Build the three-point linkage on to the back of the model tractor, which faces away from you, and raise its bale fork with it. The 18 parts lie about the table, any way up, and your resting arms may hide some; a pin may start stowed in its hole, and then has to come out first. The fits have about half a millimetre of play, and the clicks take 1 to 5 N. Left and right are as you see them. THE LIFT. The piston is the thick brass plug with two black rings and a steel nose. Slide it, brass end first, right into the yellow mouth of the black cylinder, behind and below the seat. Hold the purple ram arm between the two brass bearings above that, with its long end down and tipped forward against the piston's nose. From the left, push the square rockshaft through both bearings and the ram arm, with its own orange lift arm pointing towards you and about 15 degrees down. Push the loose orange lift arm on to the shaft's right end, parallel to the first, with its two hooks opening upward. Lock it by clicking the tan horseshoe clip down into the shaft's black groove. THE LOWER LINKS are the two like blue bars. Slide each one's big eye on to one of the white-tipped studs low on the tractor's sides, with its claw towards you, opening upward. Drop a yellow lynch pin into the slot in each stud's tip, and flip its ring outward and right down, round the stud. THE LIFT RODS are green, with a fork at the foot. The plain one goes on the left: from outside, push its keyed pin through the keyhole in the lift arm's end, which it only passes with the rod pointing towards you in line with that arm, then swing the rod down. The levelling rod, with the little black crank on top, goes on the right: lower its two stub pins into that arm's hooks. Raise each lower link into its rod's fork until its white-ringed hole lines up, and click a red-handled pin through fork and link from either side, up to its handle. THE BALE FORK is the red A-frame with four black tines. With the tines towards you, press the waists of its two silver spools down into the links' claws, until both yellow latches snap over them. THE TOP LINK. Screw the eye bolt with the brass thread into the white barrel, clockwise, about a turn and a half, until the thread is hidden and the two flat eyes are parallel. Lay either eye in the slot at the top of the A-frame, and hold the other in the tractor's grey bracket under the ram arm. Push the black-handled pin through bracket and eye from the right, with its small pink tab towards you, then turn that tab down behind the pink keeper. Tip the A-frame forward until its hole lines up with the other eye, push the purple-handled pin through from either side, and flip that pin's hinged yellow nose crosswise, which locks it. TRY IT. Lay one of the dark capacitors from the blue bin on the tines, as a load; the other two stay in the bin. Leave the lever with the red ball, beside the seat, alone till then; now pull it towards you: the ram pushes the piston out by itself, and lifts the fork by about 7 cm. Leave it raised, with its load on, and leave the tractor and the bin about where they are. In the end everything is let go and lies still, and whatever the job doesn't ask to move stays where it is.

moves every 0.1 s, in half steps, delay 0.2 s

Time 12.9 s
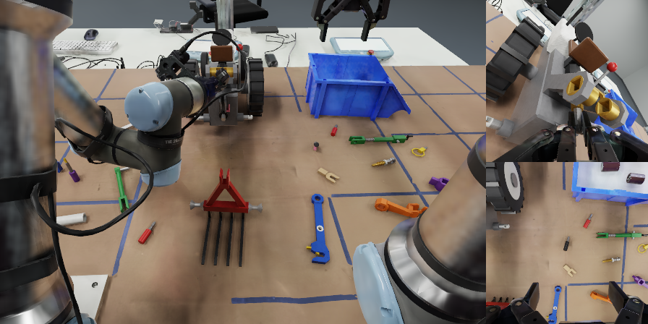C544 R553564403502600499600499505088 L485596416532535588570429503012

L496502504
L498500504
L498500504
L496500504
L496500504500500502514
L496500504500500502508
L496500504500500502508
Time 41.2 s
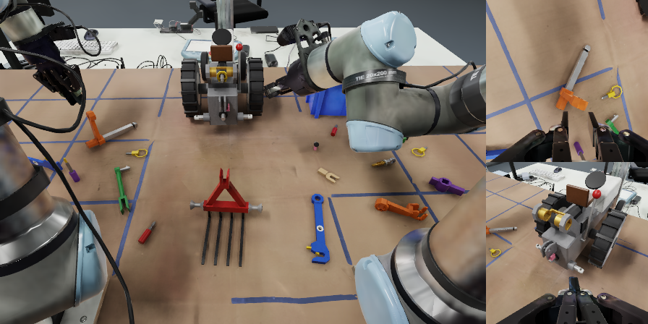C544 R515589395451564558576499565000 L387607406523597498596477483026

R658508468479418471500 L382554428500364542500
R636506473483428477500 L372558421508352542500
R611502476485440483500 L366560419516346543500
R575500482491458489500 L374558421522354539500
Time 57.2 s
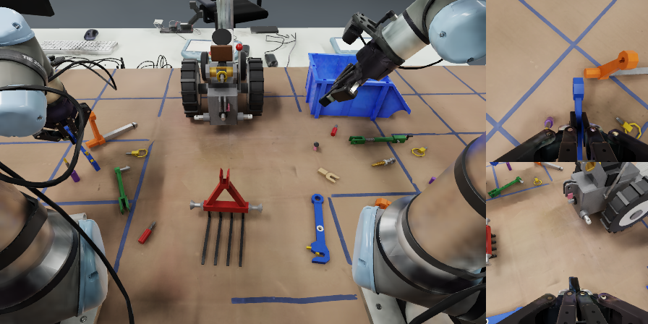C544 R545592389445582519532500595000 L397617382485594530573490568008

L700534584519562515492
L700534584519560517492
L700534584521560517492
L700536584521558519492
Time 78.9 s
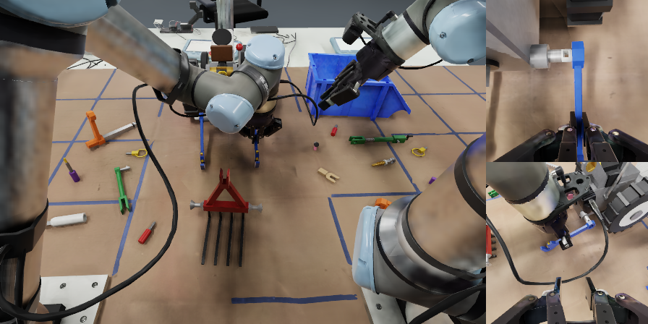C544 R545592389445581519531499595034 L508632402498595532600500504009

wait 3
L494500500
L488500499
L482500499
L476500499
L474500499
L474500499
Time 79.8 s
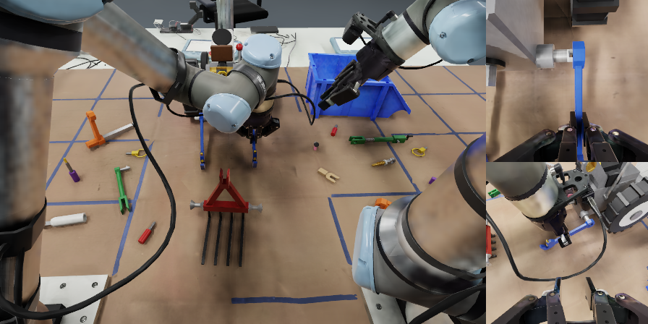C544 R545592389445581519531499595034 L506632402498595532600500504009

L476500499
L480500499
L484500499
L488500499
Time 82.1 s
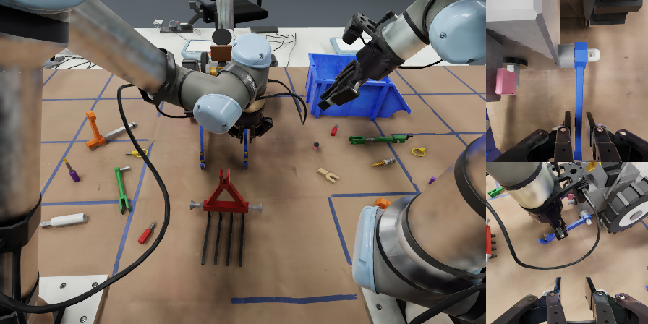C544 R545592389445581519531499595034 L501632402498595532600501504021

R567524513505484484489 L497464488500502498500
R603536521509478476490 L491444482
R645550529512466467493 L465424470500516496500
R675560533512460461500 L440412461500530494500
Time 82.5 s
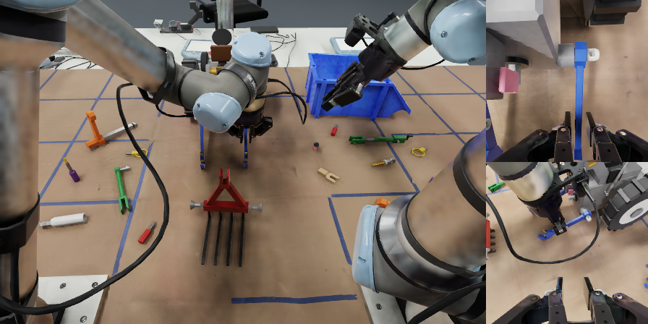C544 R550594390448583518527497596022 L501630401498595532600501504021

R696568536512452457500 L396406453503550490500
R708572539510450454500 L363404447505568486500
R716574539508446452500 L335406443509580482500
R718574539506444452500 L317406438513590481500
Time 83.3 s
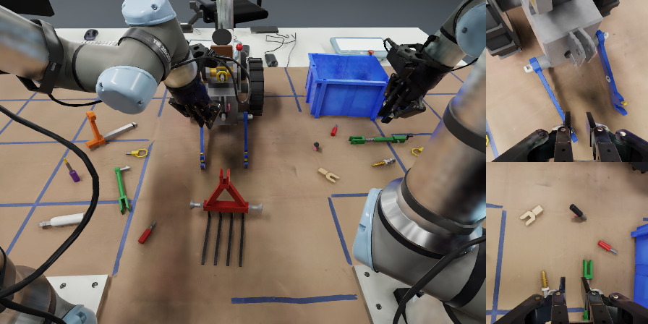C544 R593609398473596510487486598022 L473610391522593530590492458021

R708570539494444460500 L309412438535588476500
R694566536494448462500 L319416441535584476500
R657552528494458470500 L346428450533570480500
R625542522495468476500 L374438459529558481500
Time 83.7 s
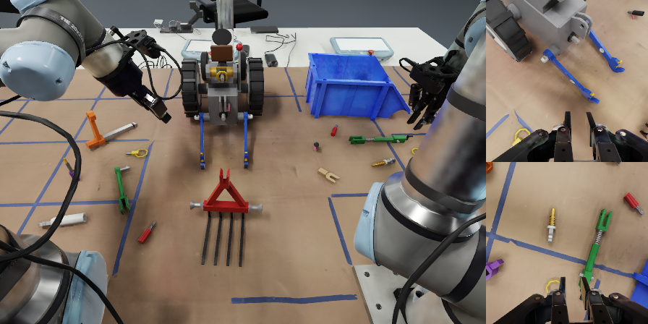C544 R619618403489599504461492592022 L450600384540588526568490428021

R583528514497478484500 L411454471523540487500
R552516509499488490500 L447468483516524491500
R530508504498494496500 L472482491510512495500
R516504503 L486490495506506498500
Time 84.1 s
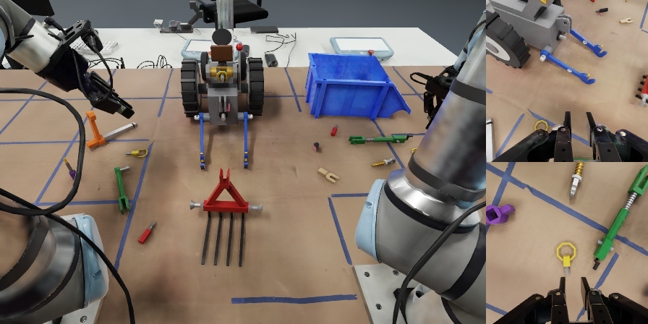C544 R635624406500600501447499585022 L434593379553581524547495412021

R508502500 L494494498
R506500500 L496496500
hold
hold
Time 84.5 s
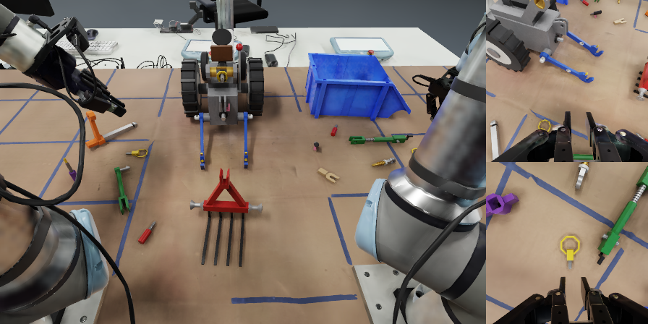C544 R637624406501600501446500584022 L432591378555580524544497410021

hold
hold
hold
hold
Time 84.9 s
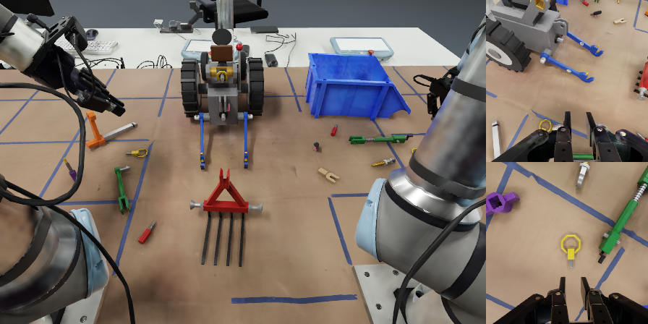C544 R638624406501600501446500584022 L432591378555580525544498410021

R498510500
R498522500
R498544500
R498562500500502502500
R498570500
R498570500
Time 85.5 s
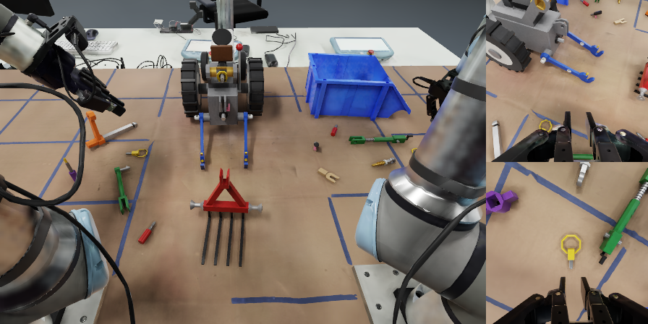C544 R638627406501600501446500584022 L432591378555580525544498410021

R498564500
R498558500
R498546500
R498538500
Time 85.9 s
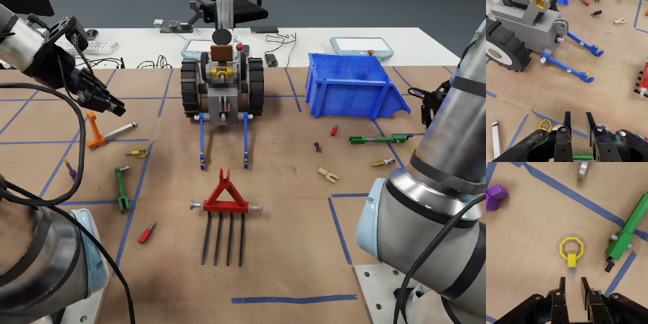C544 R638635406501600501446500584022 L432591378555580525544498410021

R498526500
R498516500
R498510498500500500478
R498504498500500500478
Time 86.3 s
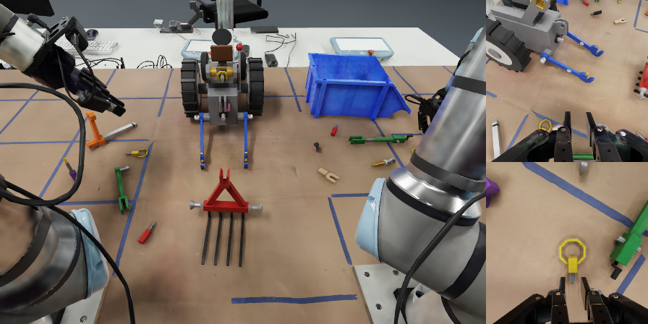C544 R638639406500600501446500584022 L432591378555580525544498410021

R498502498500500500478
hold
R500502500500500500485
R500500500500500500495
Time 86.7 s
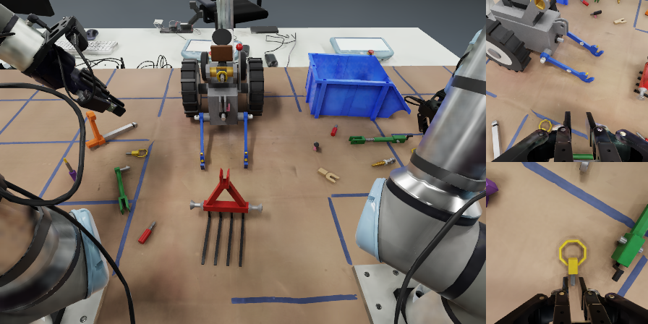C544 R638640406500600501446500584010 L432591378555580525544498410021

R500500500500500500495
R500500500500500500495
R500492500 L514498499498492496506
R500484500 L528494495498486494506
R496464500500502502495 L565488491499468488506
R492444500 L595484487499454482506
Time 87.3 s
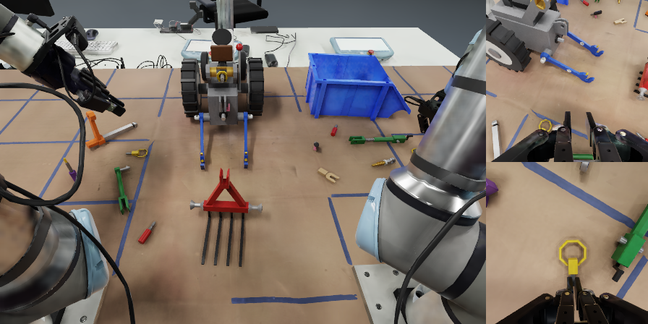C544 R638640406500600501446500584005 L432591378555579525544497410021

R466424494502504508495 L635476481497434474500
R442412489501506512495 L661470476498422466500
R446428489501504510495 L635474479498436470500
R409430483501508518495 L645470475500432464500
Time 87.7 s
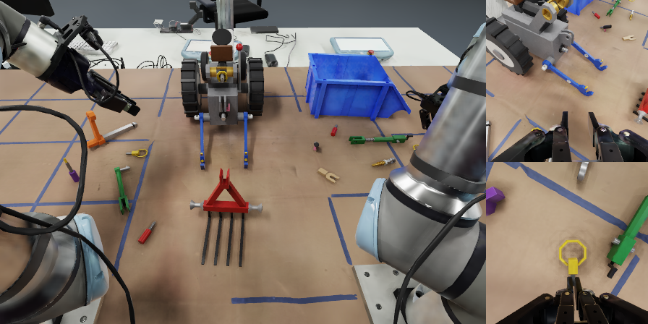C544 R636635405499600500447499585005 L442589377555576534559493420027

R427450486501506514495 L613476478500448470500
R393448476501508522495 L627474477500442464500
R417462482501506516495 L601480481500454470500
R385454474501510524495 L623476478500446462500
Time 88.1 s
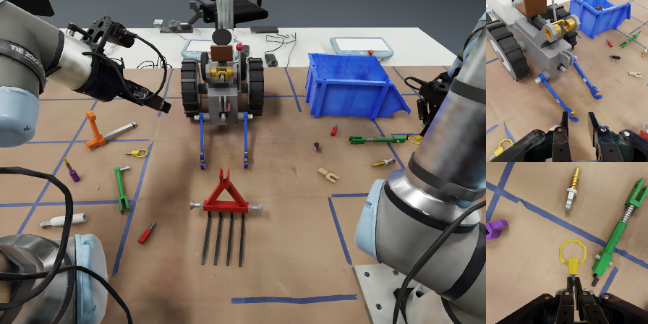C544 R628627404493600501450496586005 L458586375553570549578484439027

R357448469501512528495 L645472475500436452500
R328440463498516536495 L672466473503428442500
R306432458498516540495 L690460468504422432500
R294428455498518542495 L688460468506424430500
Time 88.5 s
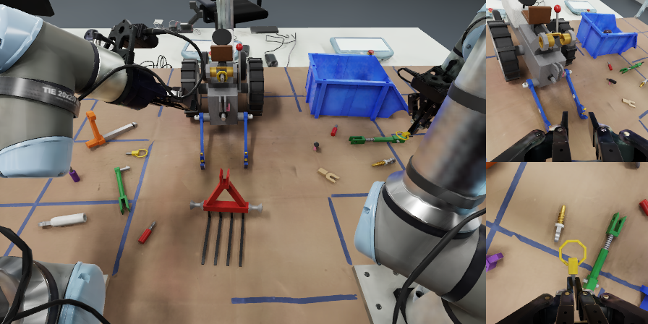C544 R614622401483599502454491588005 L473584373549562560586472458027

R288426453496518544495 L682458467508430428500
R286426451496518544495 L652464470507442438500
R286426451496518544495 L619472474507456448500
R286426451494516544495 L579482480504472466500
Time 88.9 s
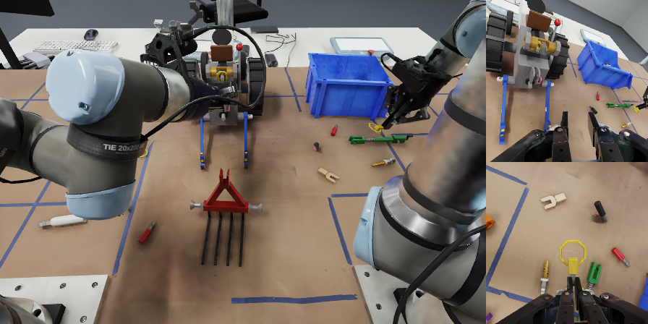C544 R590614396467594503463484592005 L494579370542550576586451484027

R286426451494516544495 L549490486503484478500
R286426451492516544495 L526496493503492488500
R286426451492516544495 L512498497500496494500
R286424449492514546495 L506500498
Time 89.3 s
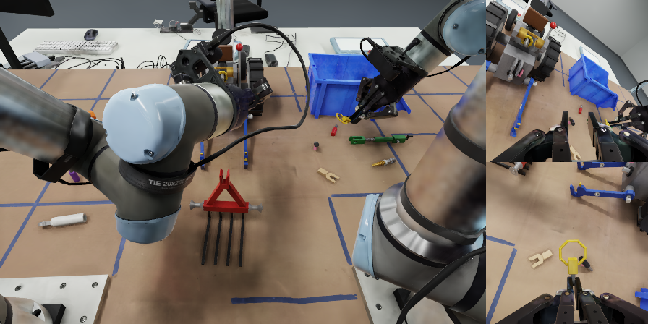C544 R565605390450587504473481594005 L505577368539541583578437495027

R286424449490514546495
R302428452490512542495
R316434456490512540495
R352446464492508532495
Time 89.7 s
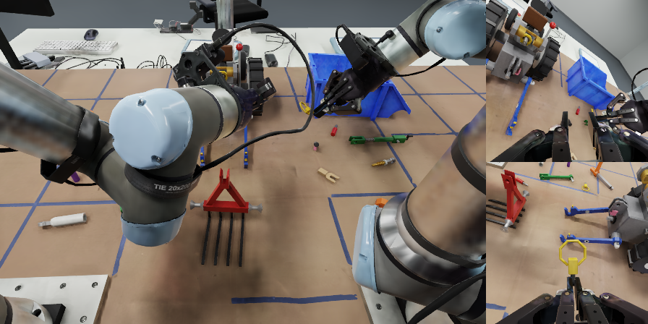C544 R539596385435576504483480596005 L506576367538540583576436496027

R383456470495506526495
R423470480497504516495
R453480488497502510495
R474488493
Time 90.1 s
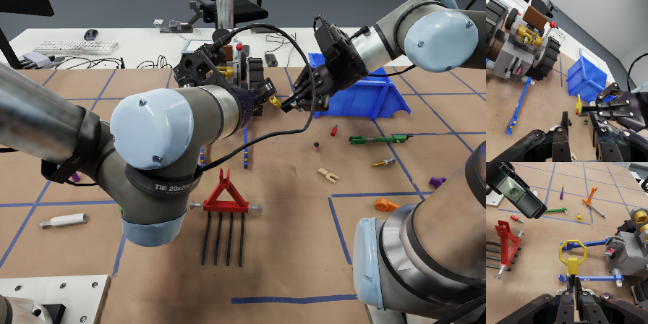C544 R520590380425566505490481598005 L506577367538540583576436496027

R486492495
R494496498
R496496498
hold
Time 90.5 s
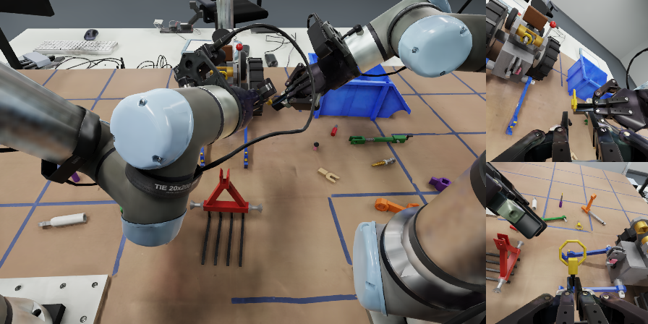C544 R516588379423564505491482598005 L506577367538540583577436496027

hold
hold
hold
hold
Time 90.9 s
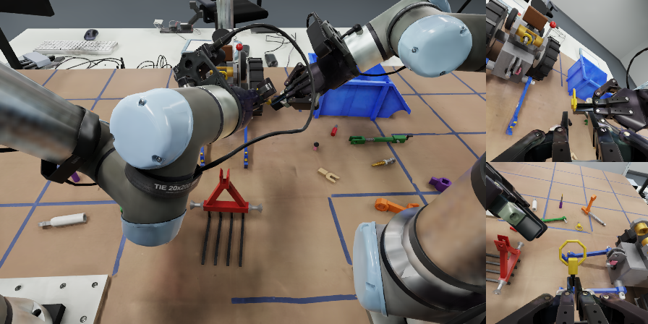C544 R515588379423564505491482598005 L506577367538540583577436496027

hold
L504504508
L505508514
L510514531500498502500
L516520543
L519524549
L519524551
L520524547
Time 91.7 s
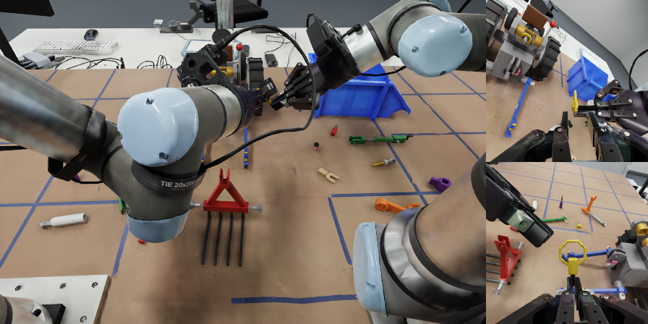C544 R515588379423564505491482598005 L507578370538540583577436496027

L518522543
L516518535
L513514529
L509510520
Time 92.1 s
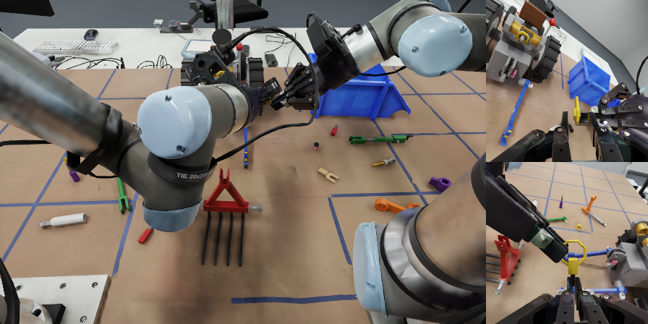C544 R516588379423564505491482598005 L510581376537541583577436496027

L505506512
L504504506498500502474
L502502504498500502474
L502502502498500502474
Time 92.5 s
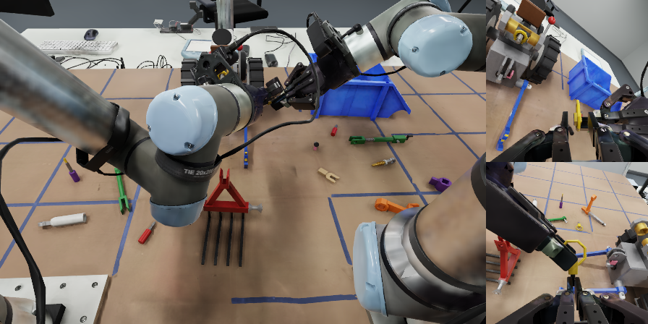C544 R516588379423564505491482598005 L511582378537541583577436496027

hold
L500498500500500500487
L500498500500500500491
L500500500500500500491
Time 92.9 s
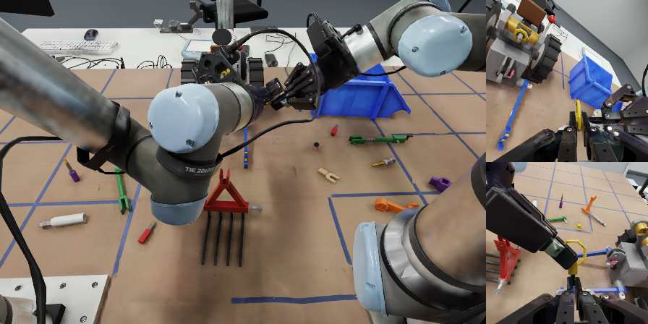C544 R516588379423564505491482598005 L511582379537542583578437497009

L500500500502500500491
R500500500500500500517
R500500500500500500517
R500502500500500500517
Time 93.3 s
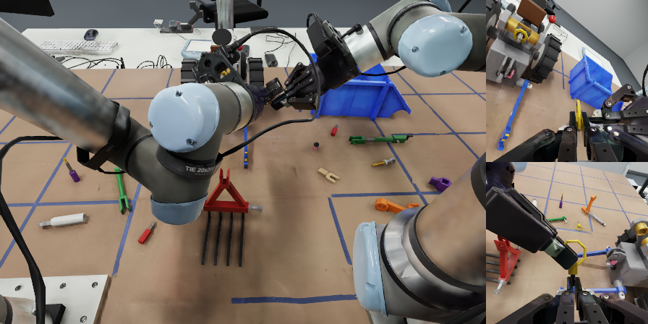C544 R516588379423564505491482598005 L511582379537542583578437497009

R500502500500500500517
R500502498500500500514
hold
hold
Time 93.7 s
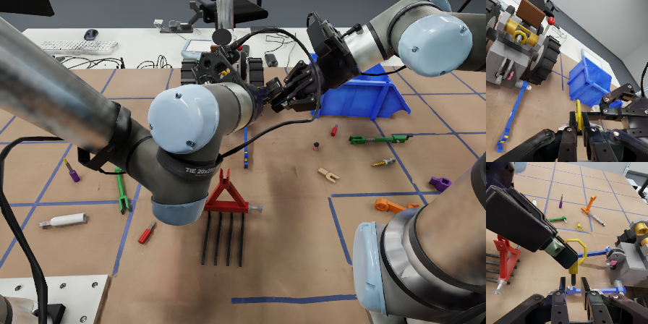C544 R516588379423564505491482598022 L511582379537541584577437496009

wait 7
R506494500
R514488501
R528476499
R542466500
R564464505496508496500 L496500504500500502491
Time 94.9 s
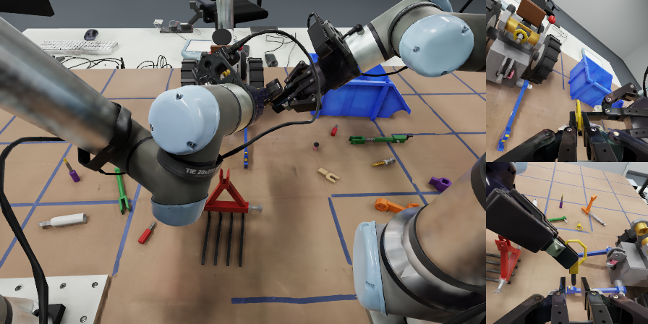C544 R516587379423564505491482598022 L511583379537541583578437497009

R584466510492516492500 L492502508498500504491
R603488525485532481500 L467514524495498514491
R616510536477548475500 L446526539495496524491
R618534548472558468500 L409546565490496540491
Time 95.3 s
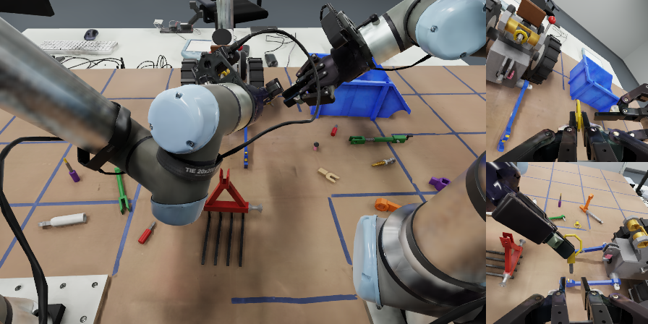C544 R523584379424565506493483598022 L511583379537541583578438497009

R615552554470566466500 L378560584487494553491
R596552549473560471500 L351574602483496563491
R576550540477552475500 L334582614478496571491
R551536529485536483500 L328584619474498573491
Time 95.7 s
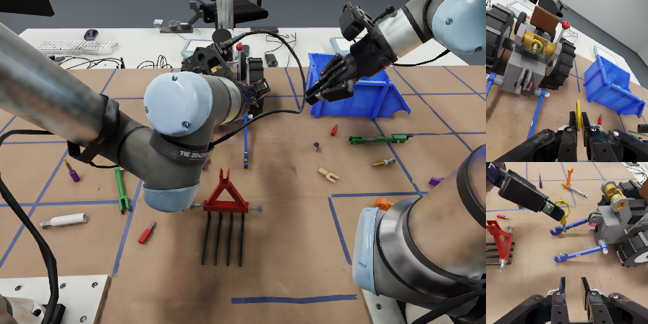C544 R537586384435575514514493599022 L501587386529549582586449500009

R531522518491522489500 L326586621472500573491
R516512509494512496500 L342586618475500565491
R508508504498506498500 L360590615475500557491
R502504500 L395586603482500541491
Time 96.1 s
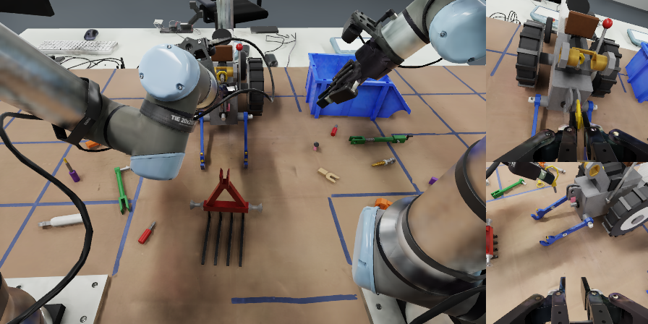C544 R544591388445581519530498595022 L481597400511563577597477505009

L425580592486500529491
L454566572491500518491
L473552555495500510491
L486536535
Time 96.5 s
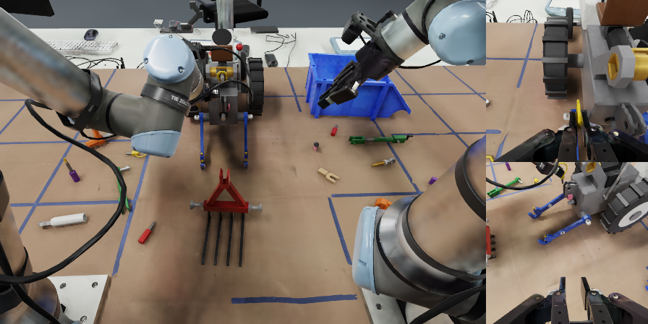C544 R545592389445582520532499595022 L467607413498570572600497506009

L493522522
L495512512
L498508506
L498504504
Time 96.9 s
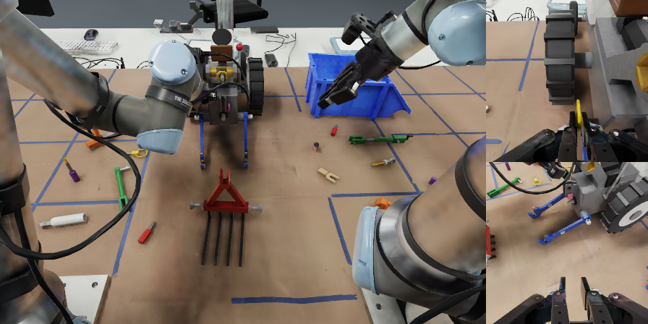C544 R545592389446582520532499595022 L465612418496570571600500506009

hold
hold
hold
hold
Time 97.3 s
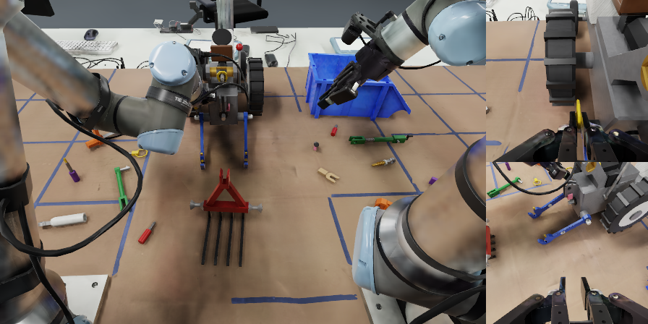C544 R545592389445582520532499595022 L465612419496570571600500506009

hold
L502502498
L502504496
L502506496
L502508496
L500510496
L500510498
L500510498
L500510498
L500512498
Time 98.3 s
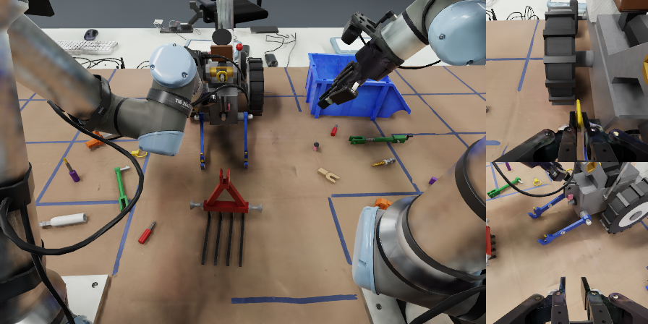C544 R545592389445581520532499595022 L465614418496570571600500506009

L500512498
L500514498
L500516498
L500516498
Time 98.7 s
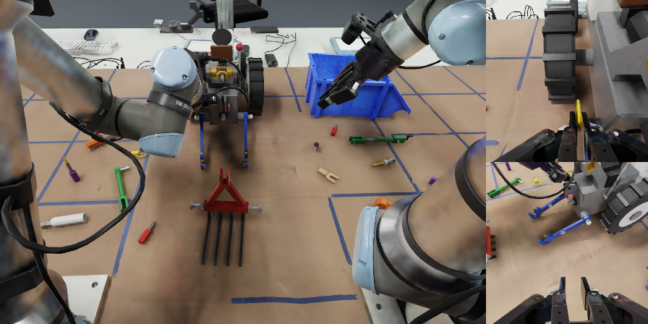C544 R545592389445581520532499595022 L465615418496570571600500506009

L500514498
L500500500
L500500500
hold
